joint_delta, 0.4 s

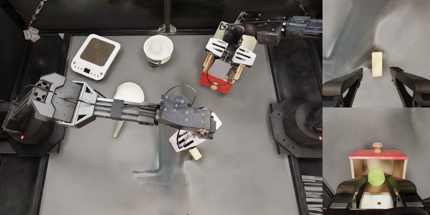R joints -33 0 25 -3 66 -96, 192 -196 103, 0 -2 -100, 43 90 -2, 30. L joints -8 44 -40 2 89 -128, -66 -77 94, 1 0 -100, 53 -85 1, 44. Camera -202 1 766, 35 3 -94, 1 -100 -3

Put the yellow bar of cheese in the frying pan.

R502479467503544497470 L491544442485510482499
